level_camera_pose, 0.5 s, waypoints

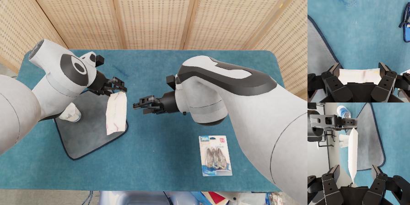R -41 602 205, -86 50 -3, 50 86 1, 62. L -150 656 299, 50 87 0, 87 -50 2, 74. Camera 773, 1 93 36, 100 -1 0
R490650301414550497550586501062 L462664325550587500587450502074

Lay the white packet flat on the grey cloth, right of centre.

R475658302413550498550587501062 L465664325550587501587450501055
